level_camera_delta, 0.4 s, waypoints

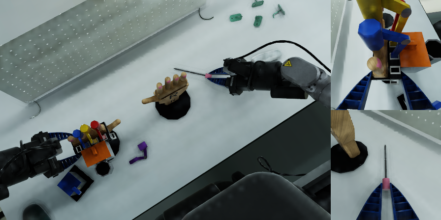R 160 1028 322, -77 61 19, 24 -2 97, 14. L -262 906 76, 65 68 34, 44 3 -90, 54. Camera 1055, 0 98 20, 100 0 0

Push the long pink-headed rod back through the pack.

R536459401531487494486 L500500500500500500492
